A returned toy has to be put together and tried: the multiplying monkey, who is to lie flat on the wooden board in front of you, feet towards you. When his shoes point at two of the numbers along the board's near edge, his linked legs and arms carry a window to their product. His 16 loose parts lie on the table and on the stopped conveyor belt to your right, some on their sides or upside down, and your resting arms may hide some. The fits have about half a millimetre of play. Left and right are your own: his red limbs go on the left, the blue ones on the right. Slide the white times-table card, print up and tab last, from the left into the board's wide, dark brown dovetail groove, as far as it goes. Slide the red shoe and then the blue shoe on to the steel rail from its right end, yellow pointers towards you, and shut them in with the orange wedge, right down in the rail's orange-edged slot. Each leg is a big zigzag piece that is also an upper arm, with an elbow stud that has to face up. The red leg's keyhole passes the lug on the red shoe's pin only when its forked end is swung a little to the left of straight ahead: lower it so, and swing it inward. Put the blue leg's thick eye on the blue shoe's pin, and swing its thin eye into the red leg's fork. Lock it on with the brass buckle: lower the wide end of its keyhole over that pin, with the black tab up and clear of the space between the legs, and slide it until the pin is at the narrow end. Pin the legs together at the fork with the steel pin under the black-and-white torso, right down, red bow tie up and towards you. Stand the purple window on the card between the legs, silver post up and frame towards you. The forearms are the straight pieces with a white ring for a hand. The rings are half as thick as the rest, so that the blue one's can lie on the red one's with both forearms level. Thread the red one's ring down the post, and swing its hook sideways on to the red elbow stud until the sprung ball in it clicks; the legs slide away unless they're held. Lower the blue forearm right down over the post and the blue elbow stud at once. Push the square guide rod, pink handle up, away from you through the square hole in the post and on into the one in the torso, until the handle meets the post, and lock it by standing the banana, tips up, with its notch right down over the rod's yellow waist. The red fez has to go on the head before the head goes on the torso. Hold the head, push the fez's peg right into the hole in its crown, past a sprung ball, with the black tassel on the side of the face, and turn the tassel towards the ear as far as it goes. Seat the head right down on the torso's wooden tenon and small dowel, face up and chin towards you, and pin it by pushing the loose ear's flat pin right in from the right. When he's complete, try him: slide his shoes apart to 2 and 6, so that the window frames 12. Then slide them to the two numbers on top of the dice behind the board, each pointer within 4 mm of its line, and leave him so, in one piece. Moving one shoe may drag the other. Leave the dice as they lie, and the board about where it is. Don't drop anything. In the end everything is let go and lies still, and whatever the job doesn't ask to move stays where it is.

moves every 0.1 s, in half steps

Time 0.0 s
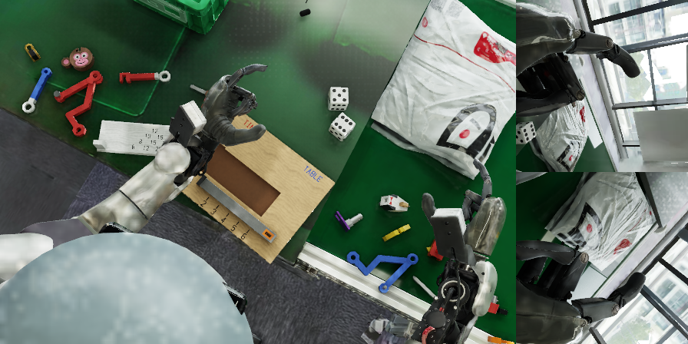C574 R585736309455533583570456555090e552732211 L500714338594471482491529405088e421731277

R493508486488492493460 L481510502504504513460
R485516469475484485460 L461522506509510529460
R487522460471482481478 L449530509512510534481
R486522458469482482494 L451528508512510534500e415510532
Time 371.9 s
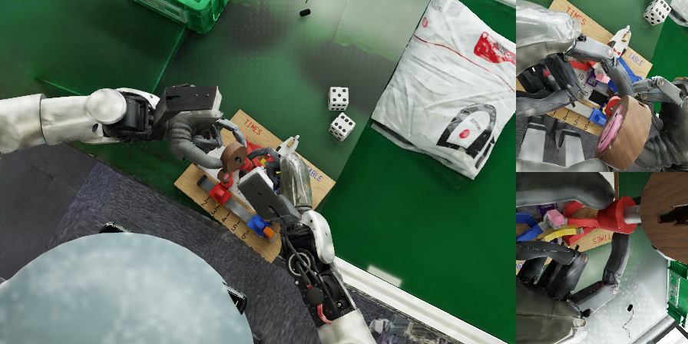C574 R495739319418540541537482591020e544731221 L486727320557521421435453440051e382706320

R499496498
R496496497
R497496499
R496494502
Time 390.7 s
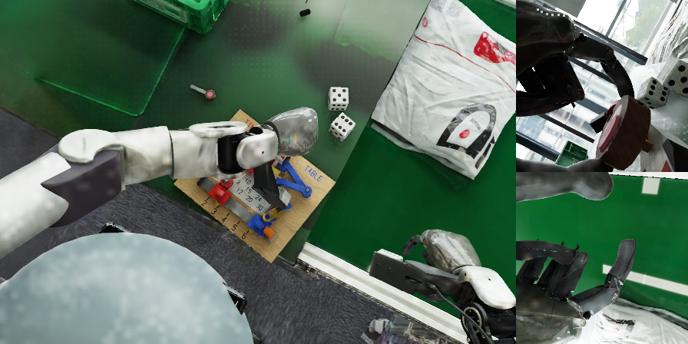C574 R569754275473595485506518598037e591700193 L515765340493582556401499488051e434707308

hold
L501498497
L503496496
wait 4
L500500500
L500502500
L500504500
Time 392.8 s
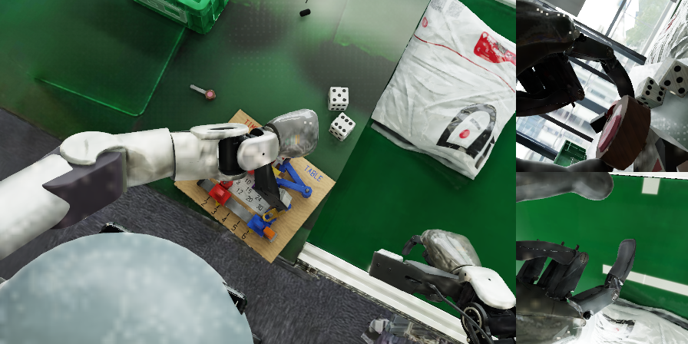C574 R569754275473595485506518598037e591700193 L516767339493583556401500488051e435708307

hold
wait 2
L500506500
L500510500
L500510500
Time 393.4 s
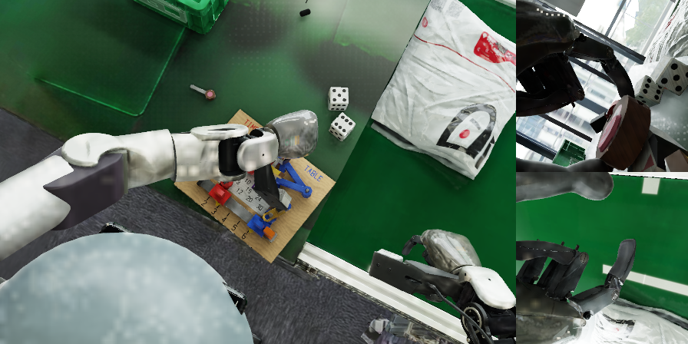C574 R569754275473595485506518598037e591700193 L516768339493583556401500488051e435708306

L500508500
L500506500
L499506498
L499504498
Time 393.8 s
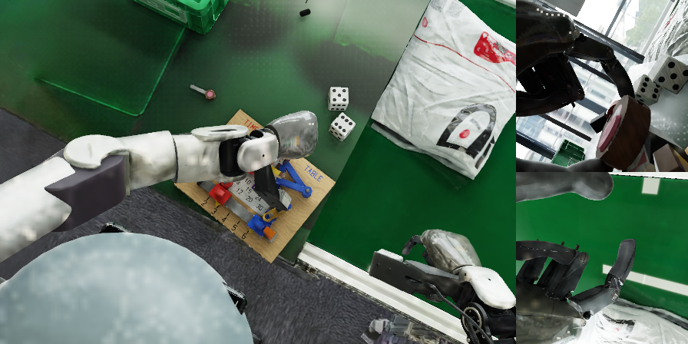C574 R569754275473595485506518598037e591700193 L516769339493582556401500488051e436708306

L500504500
hold
L499504498
L499504498
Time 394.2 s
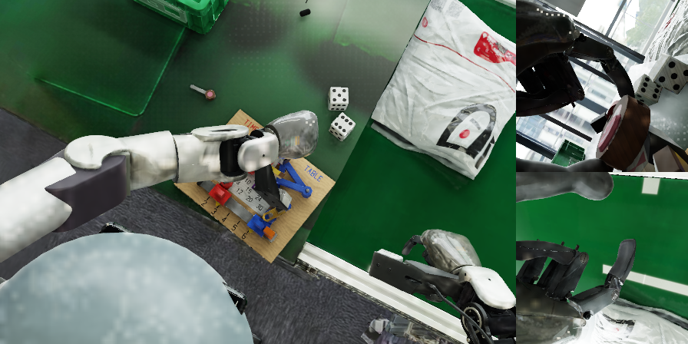C574 R569754275473595485506518598037e591700193 L516769340493582556401500488051e436708305

L499504498
L498504496
L498502496
L498502496
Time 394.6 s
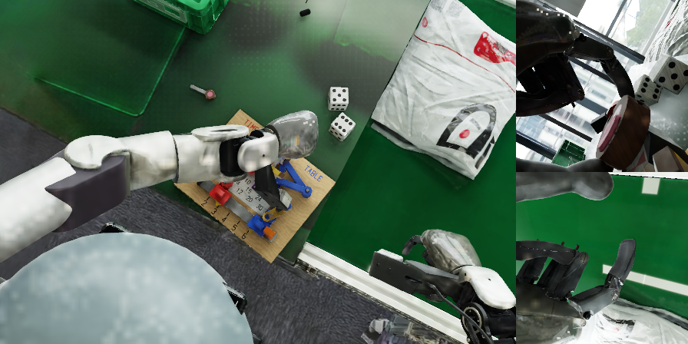C574 R569754275473595485506518598037e591700193 L516769339493582556401500488051e436708305

L499504498
L497504499
L497502499
L499502498
L499504498
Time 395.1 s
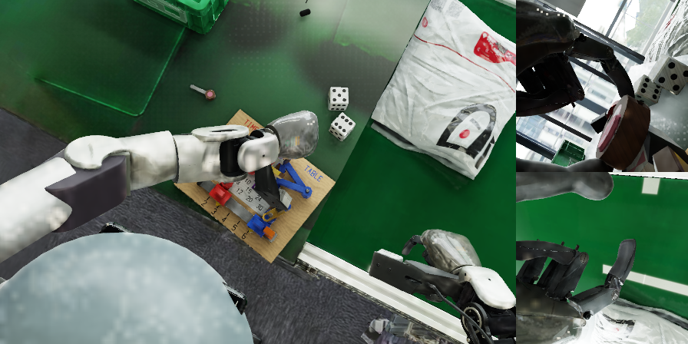C574 R569754275473595485506518598037e591700193 L516769339493582556401500488051e436708305

L497504499498498501518
L497502499498498501518
L499502498498498501514
L500500500500500500505
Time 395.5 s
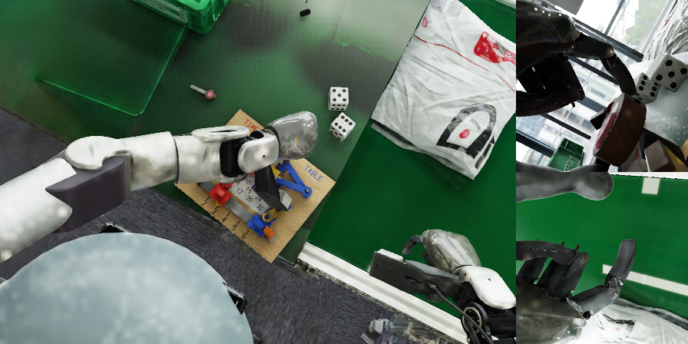C574 R569754275473595485506518598037e591700193 L516770339492583556401499487060e436708305

hold
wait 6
L501480493
L503462488
L490450503495488494489
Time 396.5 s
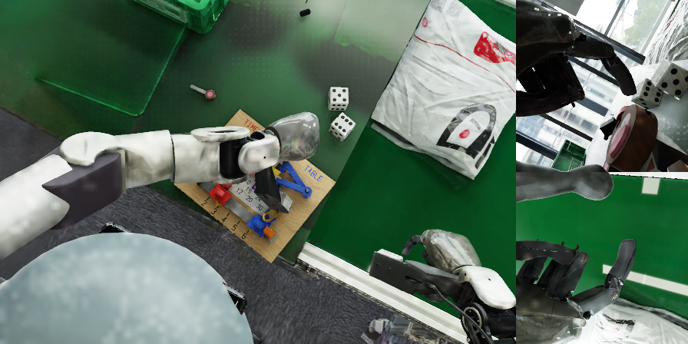C574 R569754275473595485506518598037e591700193 L516766337492583555401499488060e434708307

L475448517490478489489
L463458529488472488495
L458470532485468487500
L457486534485466487500
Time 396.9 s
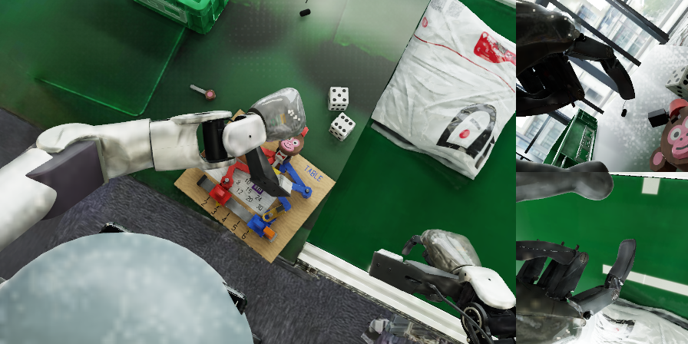C574 R569754275473595485506518598037e591700193 L509756343489589545406506465054e425710311

L457498534484468485500
L456510533482468486500
L454516533483468488500
L455522531483468488500
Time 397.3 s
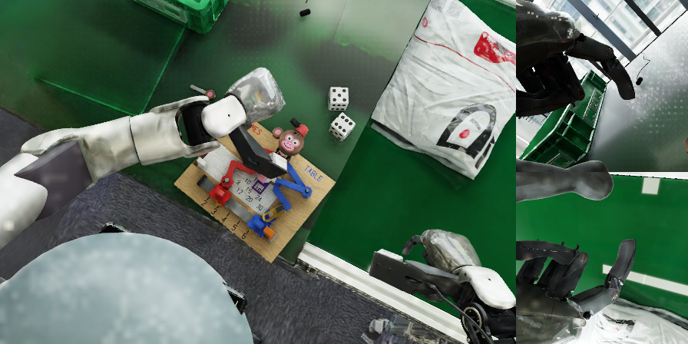C574 R569754275473595485506518598037e591700193 L500757350490594531418510444054e418714310

L458524532483468488500
L458528532483466488500
L456530533485466487500
L456534533484468485500
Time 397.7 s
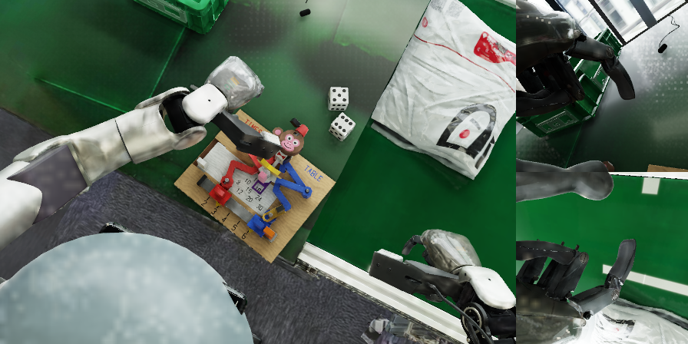C574 R569754275473595485506518598037e591700193 L492762357494598518435510425054e415718308

L456536533482468486500
L455536531483466488500
L458534532483466488500
L458536532483468488500
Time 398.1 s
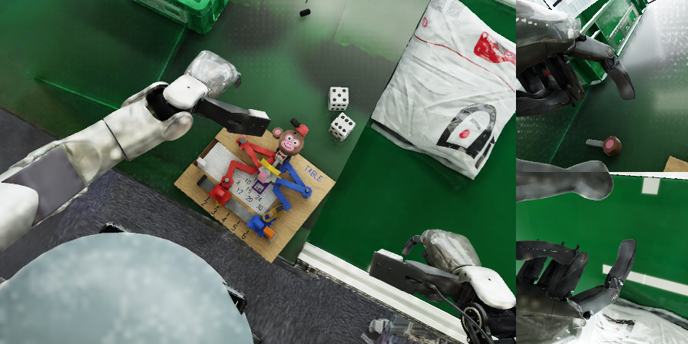C574 R569754275473595485506518598037e591700193 L483769364501600505455505411054e413720306

L459534531482468486500
L464532526485470487500
L468526522487474491500
L477522516489480492500
